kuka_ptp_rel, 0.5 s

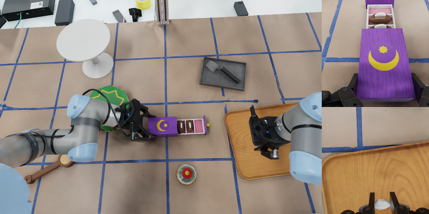R joints 71 -98 141 -130 -84 -108, 350 -325 55, -4 11 -99, 100 -1 -4, 23. L joints -91 -112 -131 -25 45 87, 440 44 29, 0 -71 -71, -100 -1 0, 71. Camera 180 -19 796, 41 4 -91, -2 -100 -5

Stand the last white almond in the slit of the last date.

R: PTP_REL {A1 -8.63, A2 16.58, A3 -17.59, A4 22.27, A5 8.95, A6 -24.54}
R: GRIP(22.2)
L: GRIP(51.6)
